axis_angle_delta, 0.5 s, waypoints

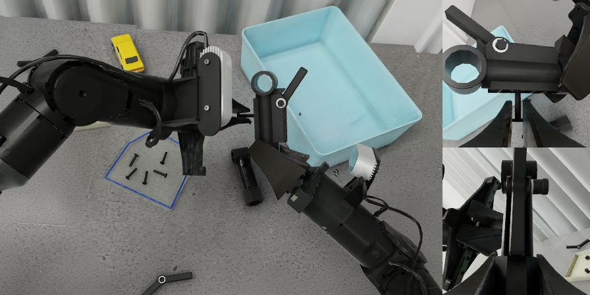R 268 -115 252, 61 77 20, 64 -32 -70, 30. L 305 -73 278, 26 -81 -52, -90 -1 -44, 7. Camera 0 -3 714, 50 -10 -86, -2 -99 11

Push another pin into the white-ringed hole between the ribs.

right position: 0.0 0.0 0.0; rotation: 0.75 -0.14 -0.64 0.1; gripper: 0.0
left position: -0.1 -0.7 0.3; rotation: -0.72 -0.64 -0.26 0.1; gripper: 0.0
